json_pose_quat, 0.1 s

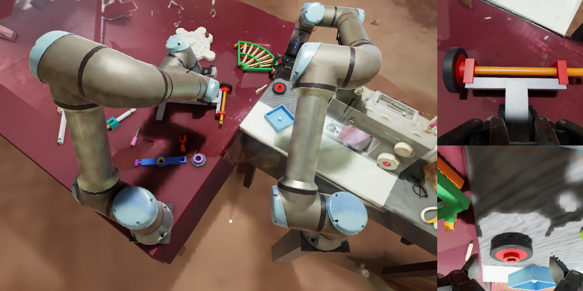R 637 -209 39, -66 30 -69, -42 -91 0, 87. L 524 117 40, -4 -34 -94, -100 8 2, 29. Camera -198 44 975, 47 3 -88, 3 -100 -1
{"right": {"position": [0.637, -0.209, 0.039], "rotation": [0.081, -0.899, 0.198, 0.382], "gripper": 0.087}, "left": {"position": [0.524, 0.117, 0.040], "rotation": [0.133, 0.668, -0.723, 0.110], "gripper": 0.029}}

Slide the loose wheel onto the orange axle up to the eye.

{"right": {"position": [0.628, -0.203, 0.030], "rotation": [0.081, -0.901, 0.194, 0.379]}, "left": {"rotation": [0.133, 0.669, -0.723, 0.109], "gripper": 0.000}}
